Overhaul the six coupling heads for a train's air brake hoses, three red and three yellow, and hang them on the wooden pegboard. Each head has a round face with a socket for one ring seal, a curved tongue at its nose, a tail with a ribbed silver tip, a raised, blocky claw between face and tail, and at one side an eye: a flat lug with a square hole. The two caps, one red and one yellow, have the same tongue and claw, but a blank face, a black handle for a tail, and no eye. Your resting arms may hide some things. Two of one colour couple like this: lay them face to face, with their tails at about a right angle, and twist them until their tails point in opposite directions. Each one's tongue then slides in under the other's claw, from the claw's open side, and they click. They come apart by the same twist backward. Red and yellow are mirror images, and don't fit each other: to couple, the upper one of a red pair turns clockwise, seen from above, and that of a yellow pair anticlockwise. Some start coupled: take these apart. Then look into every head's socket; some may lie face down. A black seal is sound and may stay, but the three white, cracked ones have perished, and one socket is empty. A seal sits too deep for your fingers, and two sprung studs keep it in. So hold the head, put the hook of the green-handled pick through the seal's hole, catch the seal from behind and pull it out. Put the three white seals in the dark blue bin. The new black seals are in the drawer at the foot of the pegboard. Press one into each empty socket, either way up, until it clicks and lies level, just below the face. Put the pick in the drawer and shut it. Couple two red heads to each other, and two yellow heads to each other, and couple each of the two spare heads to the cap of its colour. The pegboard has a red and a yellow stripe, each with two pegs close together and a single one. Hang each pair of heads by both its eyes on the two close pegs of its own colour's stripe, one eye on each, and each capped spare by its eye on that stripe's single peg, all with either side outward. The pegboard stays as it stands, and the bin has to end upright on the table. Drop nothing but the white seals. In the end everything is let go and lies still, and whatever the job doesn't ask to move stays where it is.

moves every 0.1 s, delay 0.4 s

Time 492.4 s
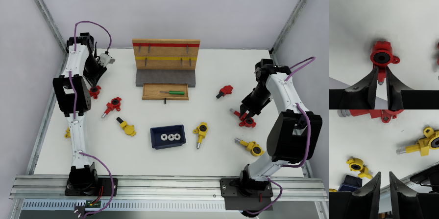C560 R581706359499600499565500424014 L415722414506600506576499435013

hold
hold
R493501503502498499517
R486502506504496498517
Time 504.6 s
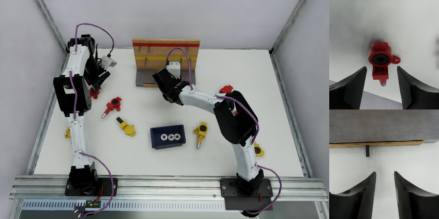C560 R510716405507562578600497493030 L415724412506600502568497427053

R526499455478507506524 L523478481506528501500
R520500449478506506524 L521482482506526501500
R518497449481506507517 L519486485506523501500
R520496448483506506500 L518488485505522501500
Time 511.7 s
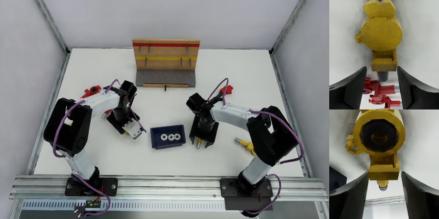C560 R538733342501600501595499468054 L449732369499600501430500429053

R499498502
R499499502
hold
hold
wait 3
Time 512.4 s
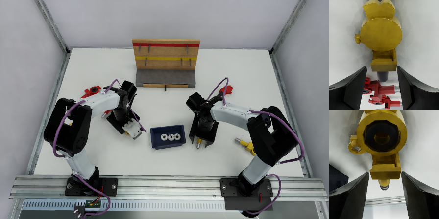C560 R538732342500600502595500468054 L449732369499600501430500429053

R500500500500500500460 L500500500500500500460
R500500500500500500460 L499500500500500500460
R500500500500500500460 L500500500500500500460
R501500499500500500484 L500500500500500500483
R500500500500500500484 L500500500500500500484
R500500500500500500485 L500500500500500500484
R500493500 L500493500
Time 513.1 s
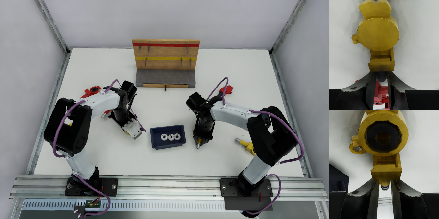C560 R537732342500600502595500468017 L449732369499600501430500429017

R500487499 L500487500
R500474499501500502490 L502474500500500499490
R500463499502499504490 L504461500500501497490
R499458497505496510490 L513454504502501489490
R497458495507492515490 L520453504503501482490
R496464491509489519490 L527459501502502475490
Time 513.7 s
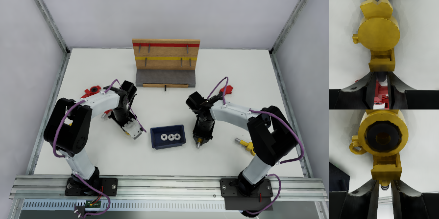C560 R537731343501600501595500468017 L449732369499600500430499429017

R494470488509487521490 L532464499502503472490
R492476483508486522490 L537465500502503469490
R488479483509485523490 L540463502503504468490
R482478484510485524490 L542462503504504466490
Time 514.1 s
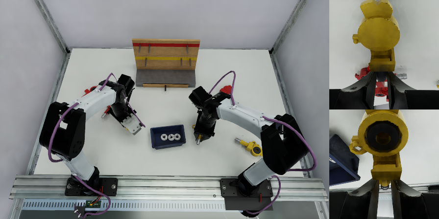C560 R535720343490599508595511471017 L451722370506600502430506428017

R479477484512485525490 L544460505505504465490
R476476483513485526490 L545458507506504465490
R474475482513485527490 L545457507506504464490
R472474481513485527490 L545456507507504464490
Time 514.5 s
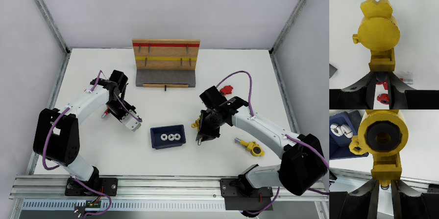C560 R533711338467593514592535484017 L458716369532595501434523429017

R470473481513484527490 L544456506507504463490
R469472480514484528490 L543456504506504463490
R469471481514484528490 L543456503505503463490
R470469481514485529490 L542455503505503463490
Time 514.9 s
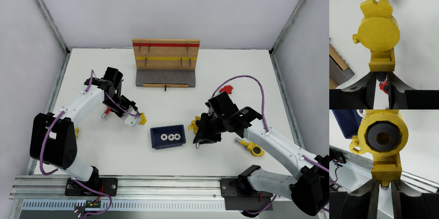C560 R528704333446582519583555498017 L467709370557582502442542430017

R470467482514485529490 L542453503505503463490
R471466483514486530490 L541451503505503462490
R473465484514486530490 L541448504506504462490
R475464486514486530490 L541446503507505462490
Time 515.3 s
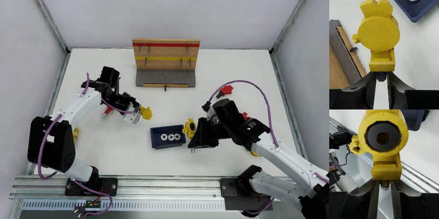C560 R523698327429568518570570513017 L475704371575566504453557432017

R477461487515485531490 L541443503508506462490
R480460489516485531490 L541440502509507462490
R484459489517485531490 L542437500510508462490
R485461493516486529490 L541440497510508466490
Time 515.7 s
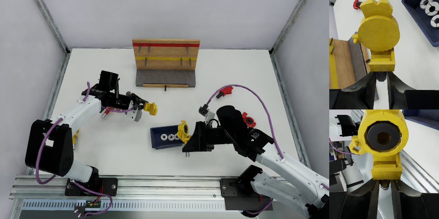C560 R515691321412545514548583529017 L484698373591540508476569431017

R486464496515488525490 L539448492508508470490
R489471498513490520490 L534453488507507475490
R489479500510493514490 L529456485508506481490
R490487502508496510490 L523461485508504486490
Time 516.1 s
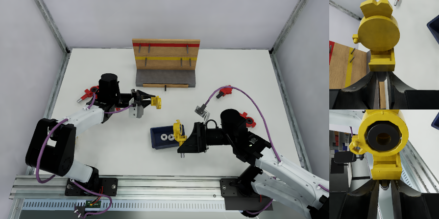C560 R510684319403523507524588540017 L492691376599514509495575434017

R490490503507497508490 L517467488507502491490
R491491503507498507490 L514476490505501493490
R492491503507498506490 L512482492504500495490
R492489503507499506490 L511483492503500496490
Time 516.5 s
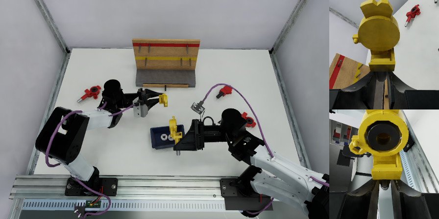C560 R507679320401511502511588546017 L501685373600498504504576435017

R491488503507499506490 L511484492503500496490
R491486504507499507490 L511484492503500497490
R493484504508499507490 L508485494503500497490
R495481504508500507490 L506485495503500497490
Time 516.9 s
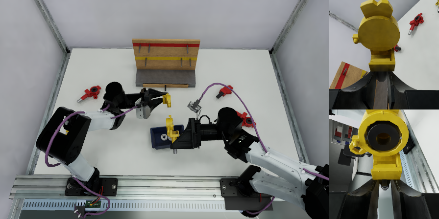C560 R504681321401511501510589545017 L504683371600495503506577437017

R497480502509500507490 L504485496503500497490
R497480502508500507490 L504485496503500497490
R498481501508500507490 L504485495503500497490
R498481501508500507490 L504485495503501497490
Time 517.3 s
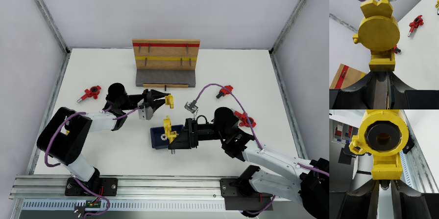C560 R503682321401512499510589544017 L505683370600495503506577436017

R498482501508500507490 L503485495503501497490
R499485501507500506490 L501487497503501498490
R499490501505500504490 L501491499503500498490
R500496501 L501494500
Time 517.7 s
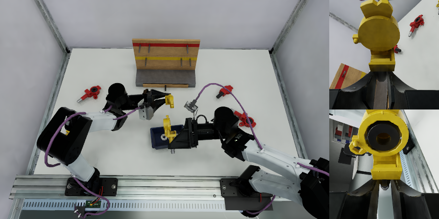C560 R503681322401510499508588546017 L506682370600494503506577437017

L501497501
R500502500
R500503500
R500503500
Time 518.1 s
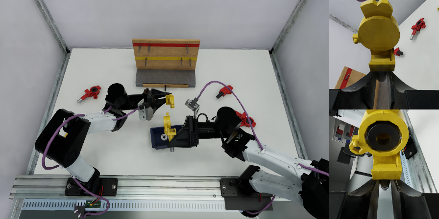C560 R502677322400504499503586551017 L506679369600493503507578438017

R500503500
R500503500
R500503500
R500503500
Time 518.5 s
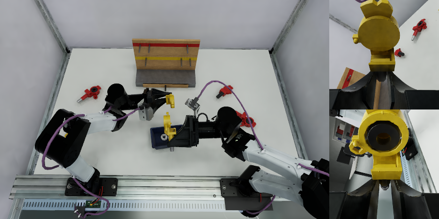C560 R502677322400504499503585552017 L506679369600492503508579439017

R500503500
R500502500
R499502503 L501500498
R498503506 L502500495
R498503511 L502499490
R497501514 L502499486
R498498512 L501500485
R499495511 L499503485
R500495509502498502490 L499506486
R501495510502498502490 L498508486498499502490
R501495508502498502490 L498507488498499502490
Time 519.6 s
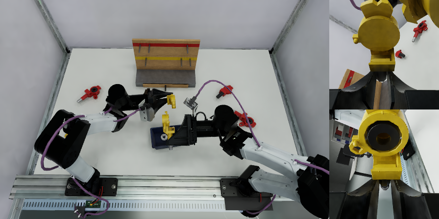C560 R501679325400507501507587549017 L507677367600491502509580440017

R501495507502498502490 L498507488
R501495506502498502490 L498508489
R501496504502498502490 L498510490498500503490
R501496503502498502490 L498509492498500503490
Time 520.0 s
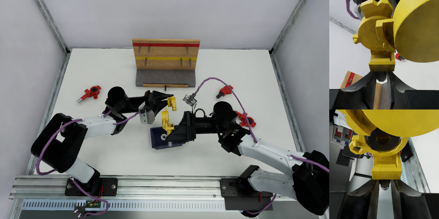C560 R501679328400507501507587549017 L508676364600490503509579440017

R501496501502498502490 L498509494
R501496501502498502490 L498508495
R501496501502498502490 L498508494
R501497501 L498508494
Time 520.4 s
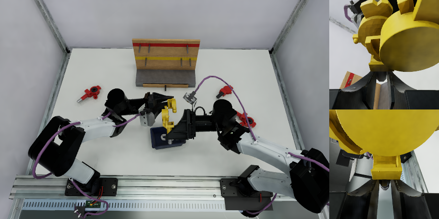C560 R501679329400507501506587550017 L508676363600491503509579439017

R501497501 L499506495
R500498501 L500505496
R500498500 L500503499
L499502499
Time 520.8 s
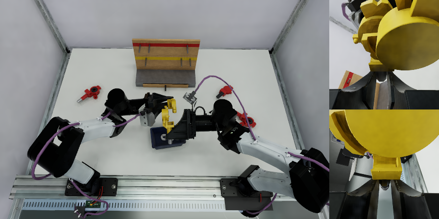C560 R501678329400506500505586550017 L507677363600492503509579439017

hold
hold
hold
hold
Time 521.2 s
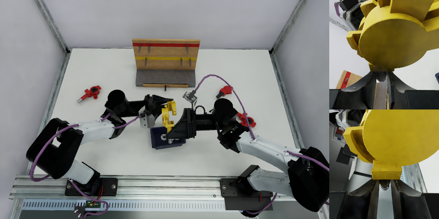C560 R501678329400504499503586552017 L507678361600493503507578438017

R502500502499499500490 L499499498
R505500504498498500490 L498499496
R504500504 L498499497
R503500503 L498499497
R502499501498498500490 L498499497501500500490
R502498501496498500490 L498500496502500500490
R502497501495499500490 L498499496504500500490
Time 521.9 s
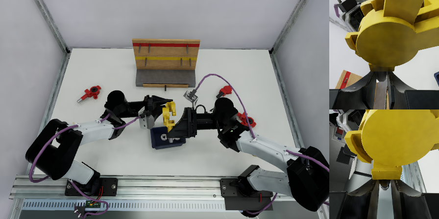C560 R502678331400505499503586551017 L507678360600493503508579439017

R501497500493499499490 L499499498505500500490
R501497499493500499490 L499498499505500500490
R501497499492500499490 L499498500505500500490
R501499499491500499490 L499498500506500500490
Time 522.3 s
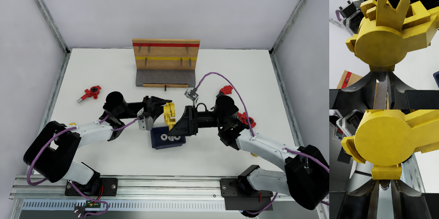C560 R502678332400504498503586550017 L506678359600493503508579440017

R501499499492501499490 L499499500504500501490
R501500500494501499490 L500500499503501501490
R501500501495501499490
R501501501496501499490
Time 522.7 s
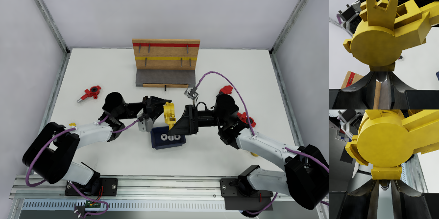C560 R503677332400504497502588548017 L506677359600492504508582443017

R501501501496501499490
R500501501496502499490
R500500501496502499490
R500499501495502499490 L500498499502500500490
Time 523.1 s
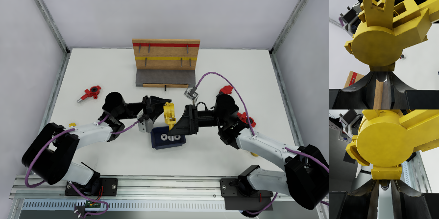C560 R503676331400504496502589545017 L506677360600493504508583445017

R500498501494502499490 L500497500504500500490
R500496500492502499490 L500496500507500500490
R500494499491502499490 L499494501509500500490
R500493499490502499490 L499493502510500500490
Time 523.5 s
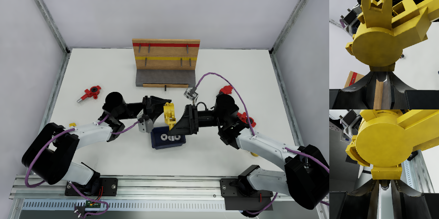C560 R503676331400504496502591541017 L506677360600493504508584446017

R500492498490502500490 L499491503512500500490
R499491498490502500490 L500490503513500499490
R499490498490503500490 L500488502514500499490
R499491499493503500490 L501489501511501499490
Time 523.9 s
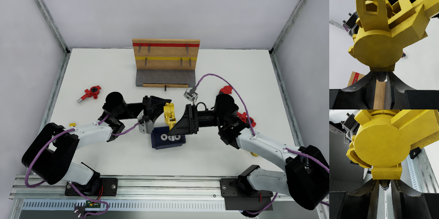C560 R503676331400506496504594534017 L506677360600494504507586450017

R499492500496502501490 L501490501509501499490
R499493500 L501491501506501499490
R499494500 L501491500504501499490
R499495501 L501492500503501499490
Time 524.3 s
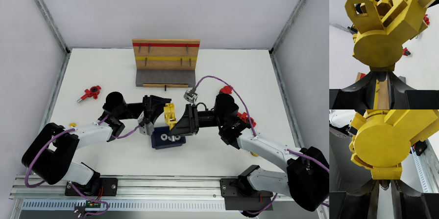C560 R503675330400507496506597523017 L506677360600494504507591459017

R499495501 L501492500503502499490
R499495501503502501490 L501492500
R499496501502501501490 L501493500
R498498501 L500496500
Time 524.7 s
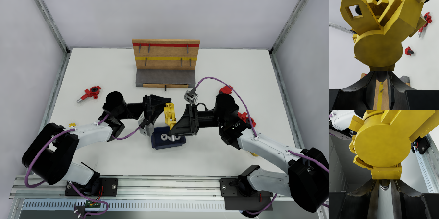C560 R503674330400507496506598520017 L506676361600494504507592461017

hold
hold
R499501502
hold
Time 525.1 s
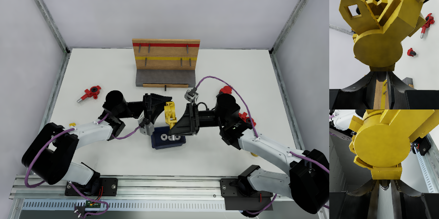C560 R503673330400506497505598521017 L506674361600493503507593463017

hold
R499498499496500500490 L500498500505499500490
R499495499490501499490 L500496501510499501490
R500492498486501499490 L500493502514499501490
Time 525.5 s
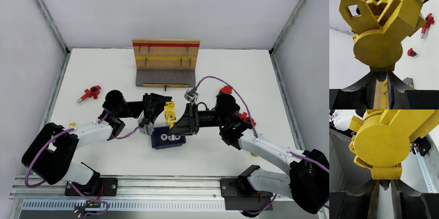C560 R503673330400506498505598521017 L506674361600493502507593464017

R500490499483502499490 L500491502517499501490
R500490499481502499490 L500492501517499501490
R501491499480502498490 L500493500516499502490
R501492499480502498490 L500494499516499502490
R501492500482502498490 L501493499515499501490
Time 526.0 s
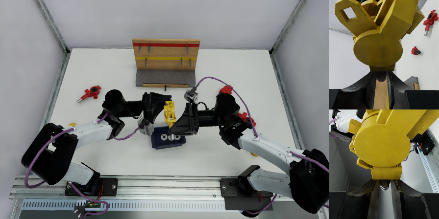C560 R502671330400505498505599514017 L505672362600493503508596473017

R501495499485501498490 L501495499512500501490
R501496500487501498490 L501497499509500501490
R501498500491501498490 L501498499506500501490
R501499499494501498490 L502500499503500501490
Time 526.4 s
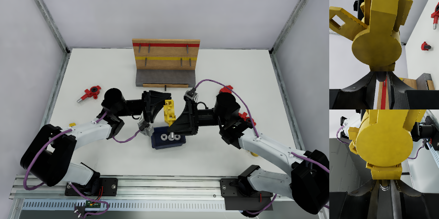C560 R502669330400505498505600501017 L505671362600493503507599486017

R501500499495501499490 L502501499
R501500499496501499490 L502501499
R502500499497501499490
R502500499497501499490
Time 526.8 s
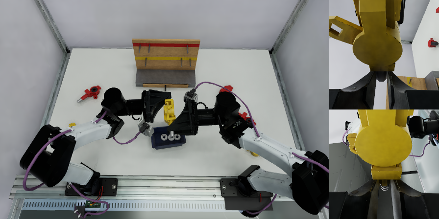C560 R502667330400506498506599491017 L505669362600493503507600495017

hold
hold
hold
hold
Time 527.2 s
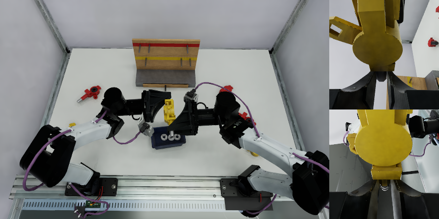C560 R502667330400506498507599490017 L505670362600494503506600495017

hold
hold
R500501500499499500538
R500501500499499500538
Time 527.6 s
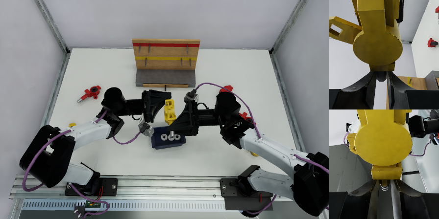C560 R502667330400507499507599489017 L505669362600494503506600495017

R500501500500499500534
R500502498 L500501501497500500490
R499502498503498500500 L500502501496500500490
R499502498503498500500 L500502501495500500490
R500502498503499500500 L500502501496500500490
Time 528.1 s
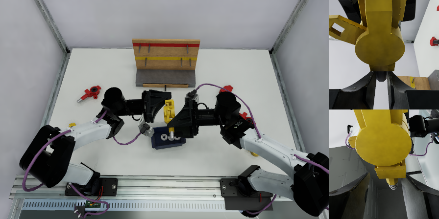C560 R502667330400507499507599485054 L505669362600494503506600500017

R511501499 L500502501496500500490
R522500499
R532499499 L492504504497497501490
R536502495 L485506508497494502490
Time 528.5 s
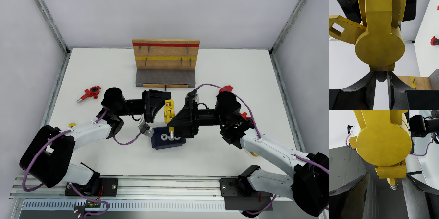C560 R502667330400507499507599486054 L505669362600494503506600499017

R525509491497496498500 L473511514496489504490
R513514489494495497500 L462515518496486505490
R504517489493494497500 L459518520495484506490
R502518491493496497500 L459522522495483507490
